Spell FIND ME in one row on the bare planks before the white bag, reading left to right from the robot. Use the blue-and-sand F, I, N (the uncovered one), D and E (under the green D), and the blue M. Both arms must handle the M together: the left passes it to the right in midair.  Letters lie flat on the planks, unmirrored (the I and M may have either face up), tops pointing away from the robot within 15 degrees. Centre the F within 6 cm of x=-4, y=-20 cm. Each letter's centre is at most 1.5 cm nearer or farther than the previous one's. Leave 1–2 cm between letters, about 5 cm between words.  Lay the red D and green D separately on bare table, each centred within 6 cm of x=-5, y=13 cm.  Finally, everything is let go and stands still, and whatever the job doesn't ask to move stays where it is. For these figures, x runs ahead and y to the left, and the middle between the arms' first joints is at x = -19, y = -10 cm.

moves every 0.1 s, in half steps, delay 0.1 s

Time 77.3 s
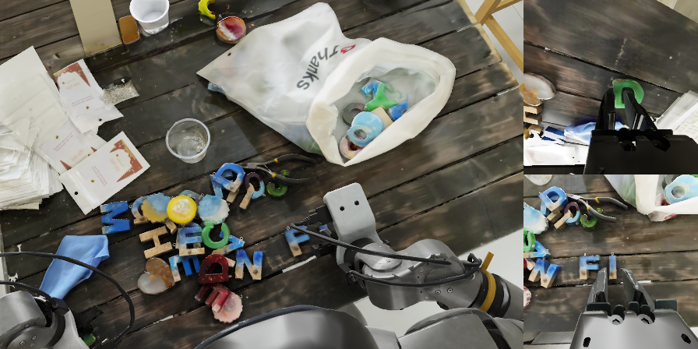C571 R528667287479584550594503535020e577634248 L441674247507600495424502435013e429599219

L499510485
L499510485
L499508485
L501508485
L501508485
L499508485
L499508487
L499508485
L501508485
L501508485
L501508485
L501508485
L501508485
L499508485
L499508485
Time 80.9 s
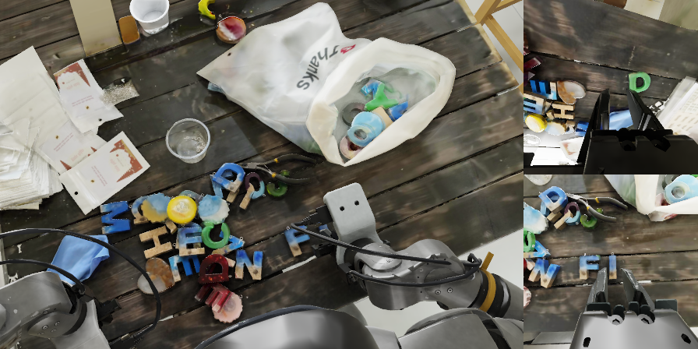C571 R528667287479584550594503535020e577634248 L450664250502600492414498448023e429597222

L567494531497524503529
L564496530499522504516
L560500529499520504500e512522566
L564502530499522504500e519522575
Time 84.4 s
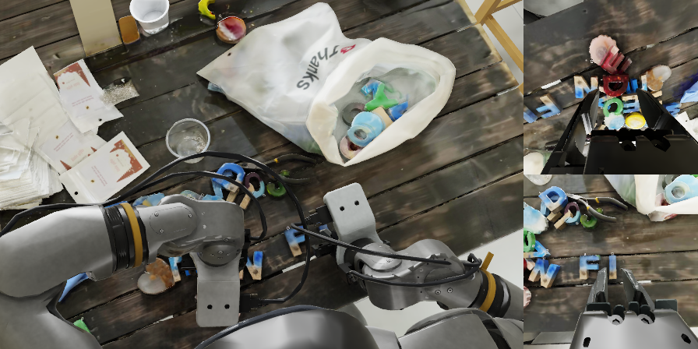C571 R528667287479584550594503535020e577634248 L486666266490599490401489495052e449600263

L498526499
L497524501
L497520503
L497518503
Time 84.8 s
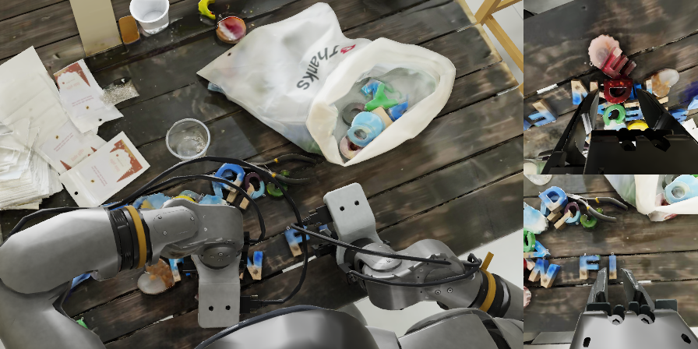C571 R528667287479584550594503535020e577634248 L486670266491599489401490494052e450603263

L497512501
L499508502
L500506500
L500504500
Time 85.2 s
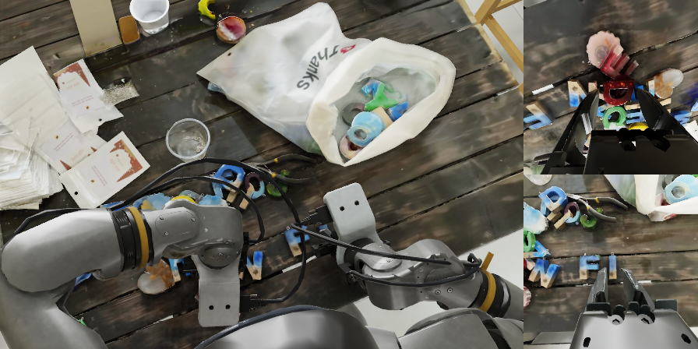C571 R528667287479584550594503535020e577634248 L486672266491599489401490494052e450604263

hold
hold
L498502499501500503460
L498502499502500501460
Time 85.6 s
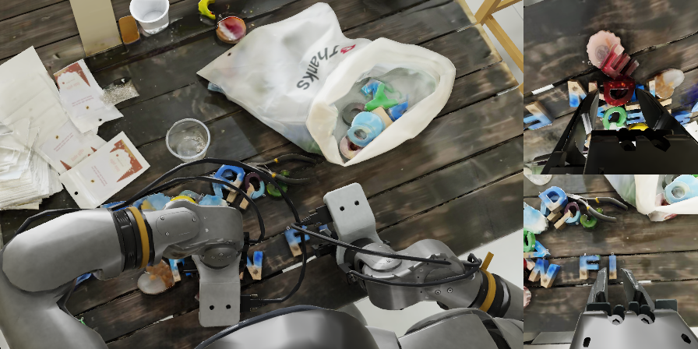C571 R528667287479584550594503535020e577634248 L486672266490599489401490494047e450604263

L500502500500500500460
L498502499500502500460
L498502499500500500460
L498494499
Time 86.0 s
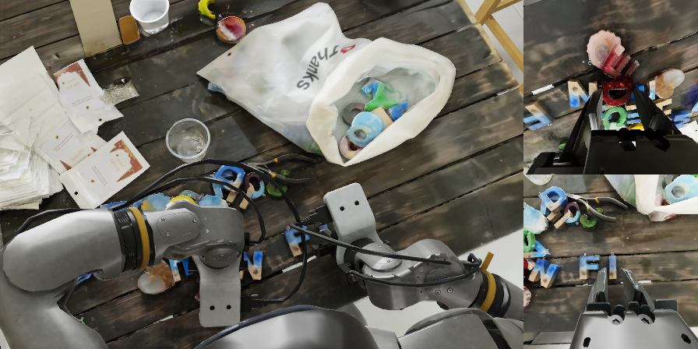C571 R528667287479584550594503535020e577634248 L486672266490599489401490494042e450604263

L498486499
L500476500
L502468501
L501466498
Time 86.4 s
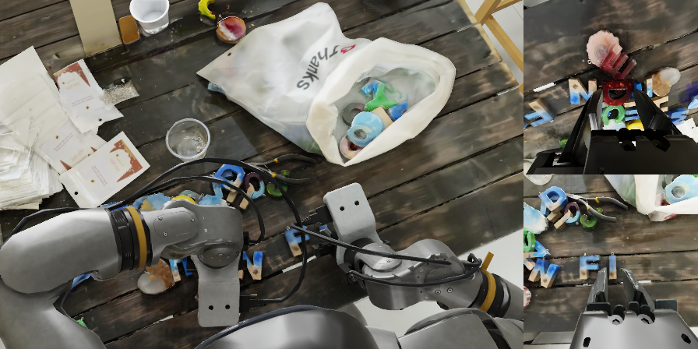C571 R528667287479584550594503535020e577634248 L485670267490599490401489494042e450602263

L501466498
L501478496e503478499
L503490497e504484501
L500498496
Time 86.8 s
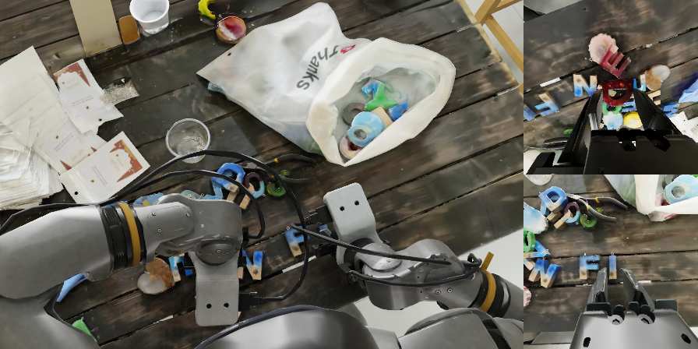C571 R528667287479584550594503535020e577634248 L485665267490599491401489494042e449599262

L501500496
hold
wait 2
R495500496500496500500 L493500495500496500490
R491500495500490500500 L486500491500490500490
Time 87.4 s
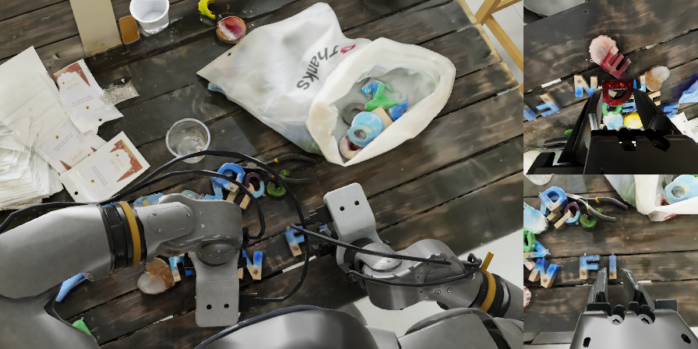C571 R528668287479584550594503535020e577633249 L485665266490599490401490493042e449598262

R480500490500474500500 L471500481501478498490
R473498488500462500500 L460502475501468496490
R468500484500456500500 L452504467502462494490
R465502479498454499500 L452506463502462494490
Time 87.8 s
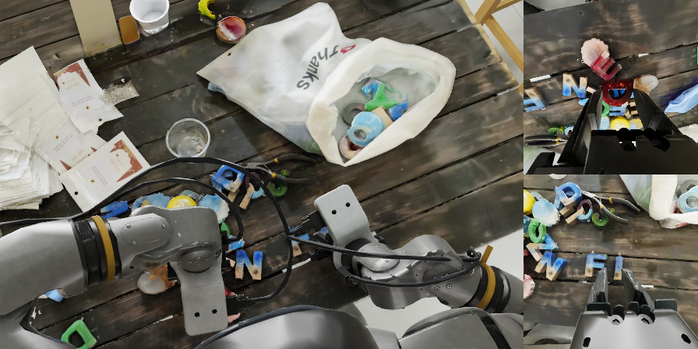C571 R525667286471584547587503549020e577633251 L480664264494599489403491478042e443597257

R466504477498452499532 L449506464504462495490
R468504477499452497532 L451506465504462495490
R470504478497452497519 L452506463503462497490
R469504480499452497500 L450506462501462496490
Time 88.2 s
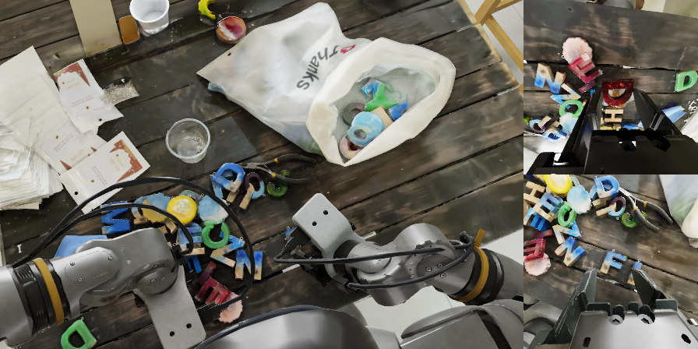C571 R517667283459584536570503572051e576632257 L472665259500600491412495453042e434596244

R471506481497454497500 L452510463502462494490
R471506481498454499500e483494541 L452512463502462494490
R470504483499454497500 L458516465501468496490
R472504483499454497500 L461518468501470496490
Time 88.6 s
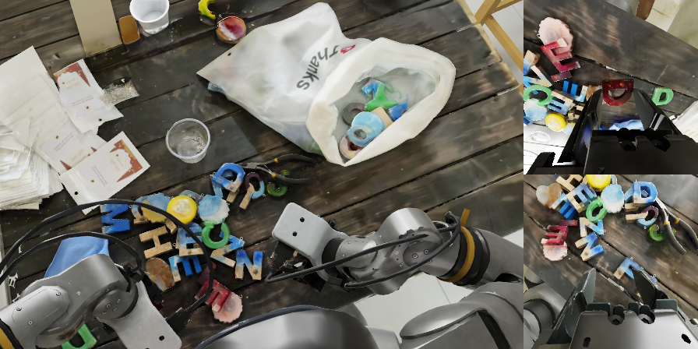C571 R511667280451584522546504589052e572631265 L463665254505600494427499432042e430596231

R471504481499454497500 L466524470499480497490
R472506483499454497500 L466530472499486497490
R475504486501458498500 L475536480
R478504492501462498500e479478539 L480538484
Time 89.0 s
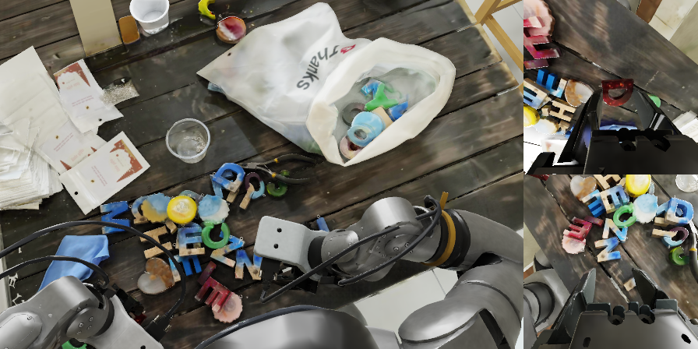C571 R504667276447584506519505598052e568631271 L457669251508600496437502423042e429596223

R484504496501474498500e487474534 L489530489
R488502498501484498500 L493522491
R491500497500492500500 L496514492
R494498504 L499508491e498512495
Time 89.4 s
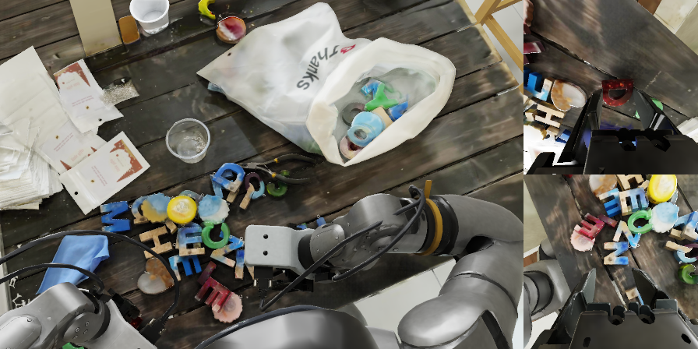C571 R502668274448585497503505600052e565628276 L455673250508600496437502423042e429598223

R495498507 L499506491497502501514e498510493
R495498509 L499502497499502502511
R495496509 L497498501501502503509
R495496509 L500502496
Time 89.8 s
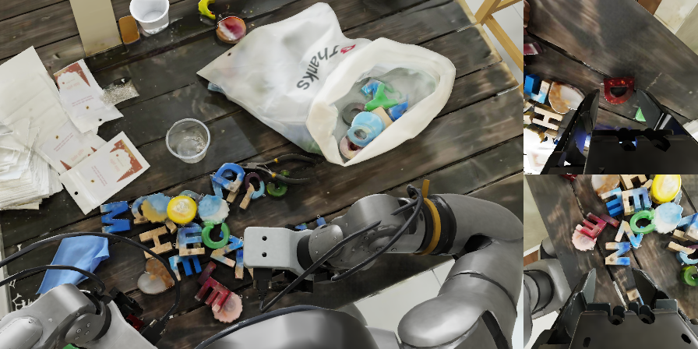C571 R501669274448585496502506600052e565628276 L455674250508600495437502423051e428599223

R495496509 L500502496
R495496507 L498502495
R495496507 L498492493
R495496509 L500480494
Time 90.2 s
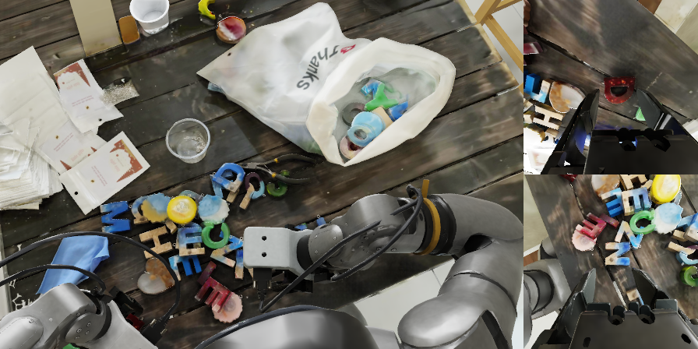C571 R501669274448585496502506600052e565628276 L455674250508600496437502422051e428599222

R495496507 L500472494
R495496507e503484510 L505472493
R495496507e503482510 L505476491
R496496505 L505482491
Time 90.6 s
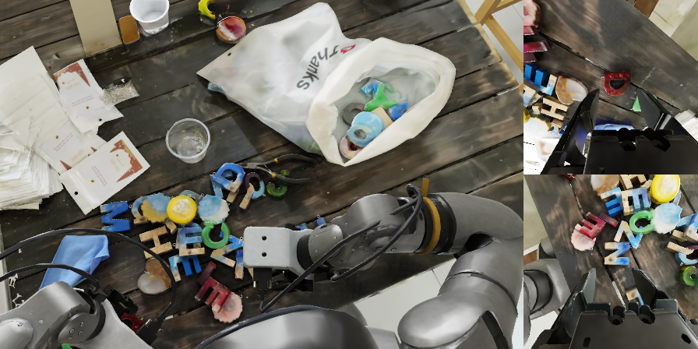C571 R502668274448586497502504600052e565628277 L454669250507600496436501423051e429597220

R496496500 L503486491
R496496505 L503488493
R494496504 L502490494
R494496504 L502490494
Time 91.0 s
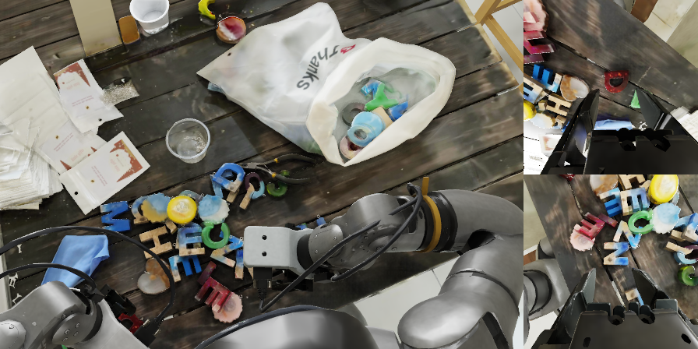C571 R502669274448585497502505600052e565626277 L455666250507600496436501423051e429596218

R496496505 L503490493
R496496505 L503492493
R495494507 L503496493
R495496507 L502500494
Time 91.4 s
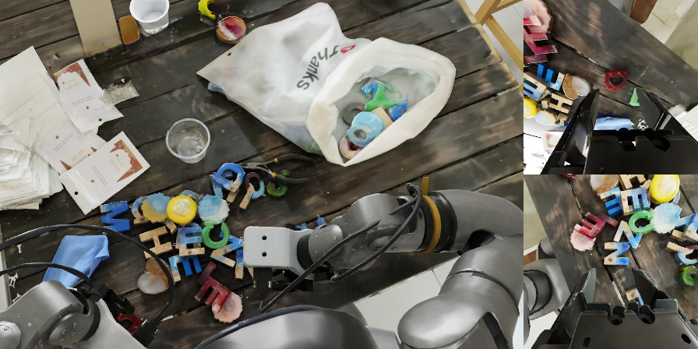C571 R501669274448585497502505600052e565626277 L455664250507600496436501423051e429596218

R495496507 L502500494
R495496507 L502500494
R495496507 L502502494
R495496507 L502502494
R495496507 L502502494
R495496507 L500502494
R495496507 L500502494
R495496507 L500502496
R496496505 L500502496
R496496505 L500502496
R496496505 L502502494
R496496505 L502502494
R496496505 L502502494
R496496505 L501502496
R496496505 L500502496
R496496505 L500502496
R496496505 L500502496
R496496505 L501502496
R497496503 L501502496
R497498501 L501502496
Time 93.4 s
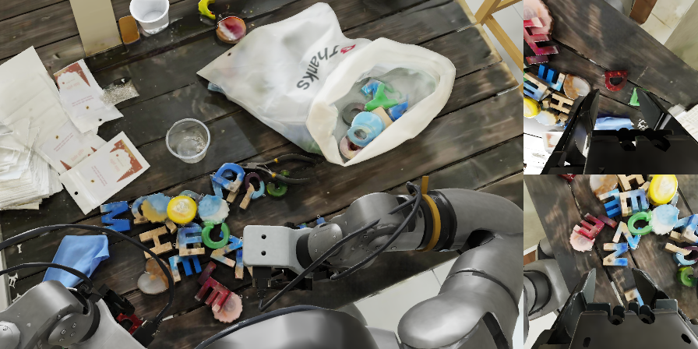C571 R501668275448585497502504600052e565626278 L455664250507600496436501423051e429596217

L501502496
L502502494
L501502496
hold
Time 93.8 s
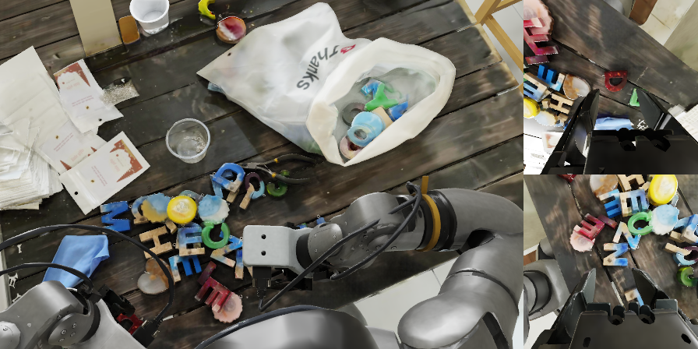C571 R501668274448585497502505600052e565626278 L455664250507600496436501423051e429596217

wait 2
R493502502
R489504502500502500500
R486510503
R489516500501504498500
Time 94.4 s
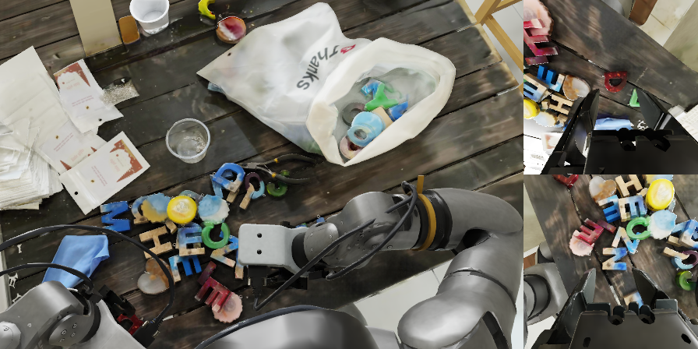C571 R499668275447584498503504600052e564627278 L455664250507600495436501423051e429596217

R491522501
R494524504
R496524505
R499522502
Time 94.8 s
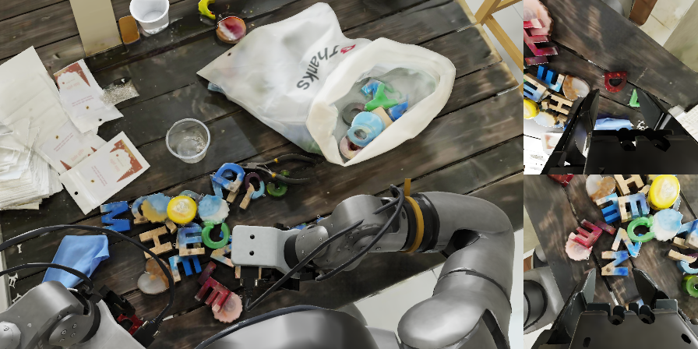C571 R497671275447585499504504600052e562629278 L455664250507600495436501423051e429596217

R500520500
R502516501
R502512501
R503510499
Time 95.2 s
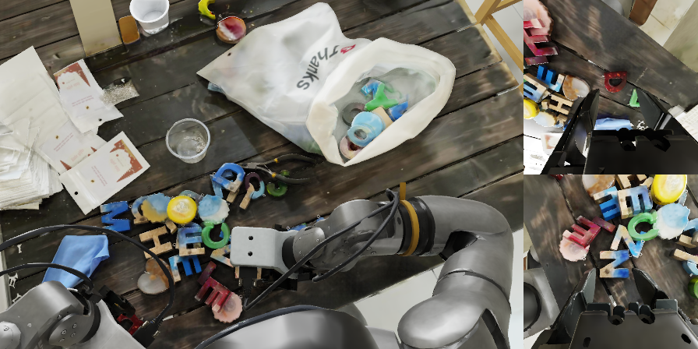C571 R497674275447585499504504600052e562630277 L455664250507600495436501423051e429596217

R503508499
R503504499
R503504499
R503504499
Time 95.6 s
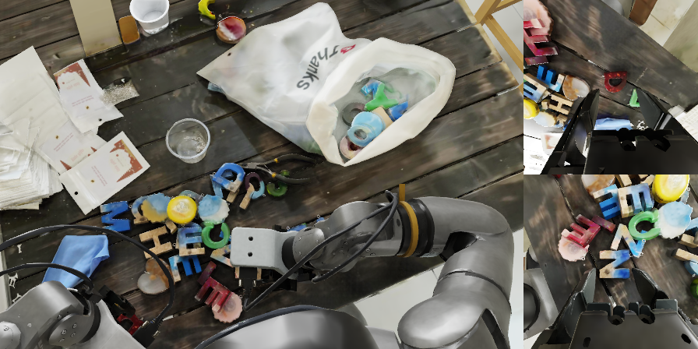C571 R497674275447585499505504600052e562630277 L455664250507600495436501423051e429596217

R503504499500500500460
R503502499500500500460
R503502499501500498461
R504502500501500498461
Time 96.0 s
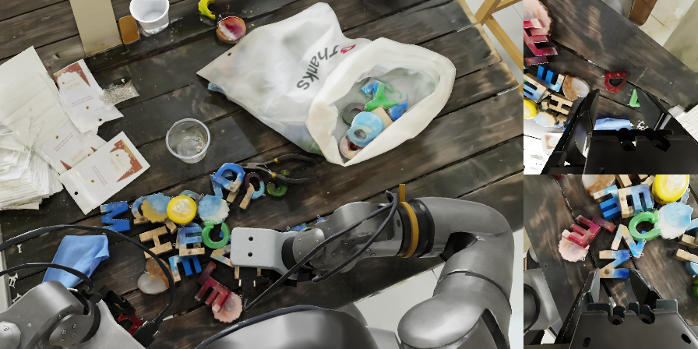C571 R497674275447585499505504600040e562630277 L455664250507600495436501423051e429596217

R504504500501500498461
R504496500
R504488500
R505476498
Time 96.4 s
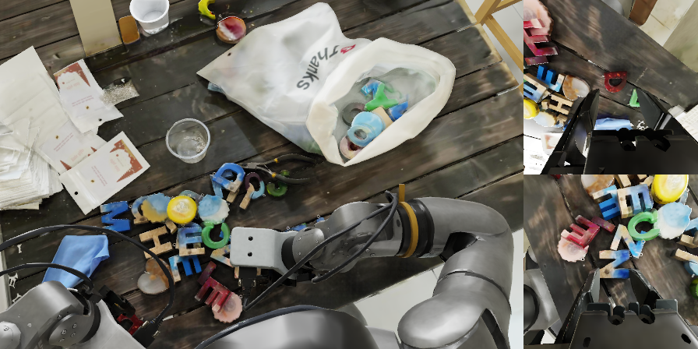C571 R497674275447585500505504600040e562630277 L455664250507600495436501423051e429596217

R501468498
R501468496
R501468496
R502480494
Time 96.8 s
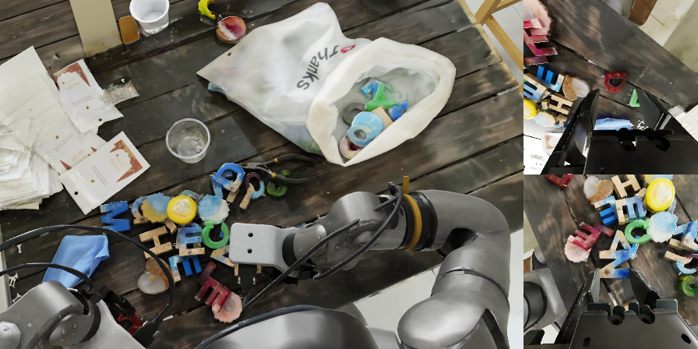C571 R497669276447585500505503600040e561629278 L455664250507600495436501423051e429596217

R502490494e502488507
R503498497e504490506
hold
R501502496
